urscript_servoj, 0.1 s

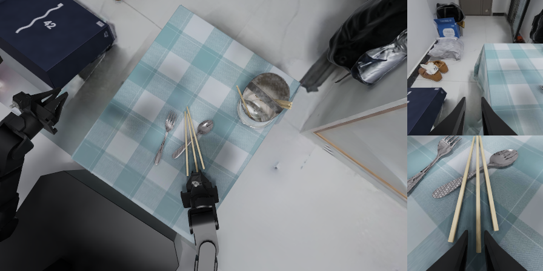R joints -16 37 32 -93 -39 15 39, 445 -183 15, 56 49 -67, 66 -75 0, 20. L joints 3 -5 2 120 6 -1 -54, 443 220 174, 93 -2 -37, -3 -100 0, 19. Camera 486 -180 936, 8 5 -100, 53 -85 0
servoj([-0.2713, 0.6521, 0.5587, -1.6152, -0.6753, 0.2637, 0.6804]) # right
rq_move(205) # right
servoj([0.0524, -0.0818, 0.0403, 2.0952, 0.1049, -0.0103, -0.9486]) # left
rq_move(206) # left

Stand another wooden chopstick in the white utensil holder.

servoj([-0.2758, 0.6460, 0.5625, -1.6012, -0.6710, 0.2662, 0.6753]) # right
rq_move(205) # left
